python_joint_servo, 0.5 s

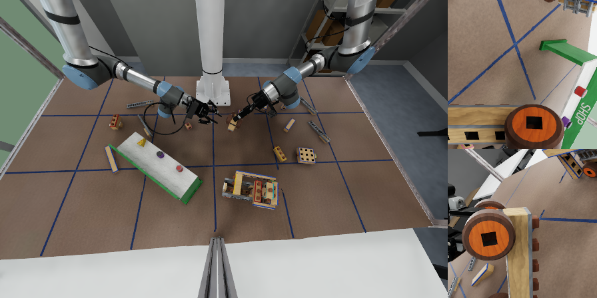R joints 22 -62 89 -11 96 64, 380 25 179, 24 85 -46, 50 -52 -69, 44. L joints -34 -106 -104 -160 -105 -141, 432 114 248, 30 -78 -56, 69 -23 69, 31. Camera 857 1 809, -41 7 -91, 6 100 5
right.servo_j([0.381, -1.086, 1.548, -0.194, 1.680, 1.113])
right.gripper.move(0.044)
left.servo_j([-0.602, -1.851, -1.815, -2.794, -1.833, -2.464])
left.gripper.move(0.031)

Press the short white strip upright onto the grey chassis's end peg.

right.servo_j([0.350, -1.186, 1.715, -0.388, 1.653, 1.139])
left.gripper.move(0.000)
